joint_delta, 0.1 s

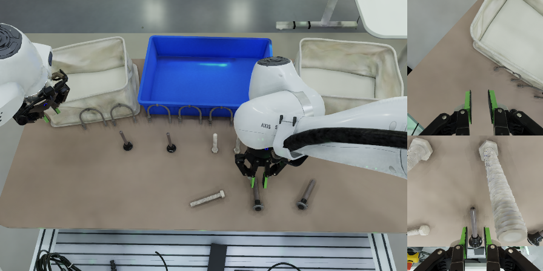R joints 42 2 -8 -130 14 111 28, 320 -124 40, -38 0 -93, 2 -100 -1, 27. L joints -43 -36 31 -144 40 117 -78, 438 411 190, 26 26 -93, 71 -70 0, 27. Camera -1 0 853, 49 3 -87, 2 -100 -2

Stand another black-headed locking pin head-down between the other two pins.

R502511503498502513492501 L500500500500500500500499
